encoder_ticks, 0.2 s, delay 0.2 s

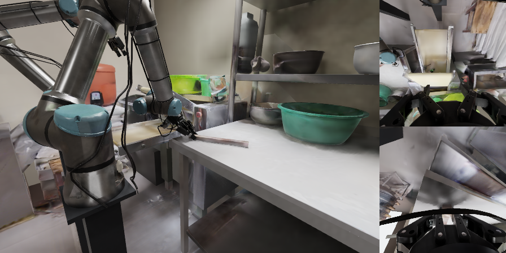R joints 112 -59 125 -161 -140 82, 486 -184 78, 35 -68 -64, 89 46 0, 25. L joints 71 -127 112 -104 -81 -17, 375 362 487, 50 0 -87, -1 100 -1, 88. Camera -78 -794 378, 63 72 -29, 75 -66 0
3324,1374,3468,212,458,2983,25,2862,602,3325,867,1124,1859,88

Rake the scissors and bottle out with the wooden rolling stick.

3324,1314,3463,272,457,2983,0,2862,602,3325,867,1124,1859,88
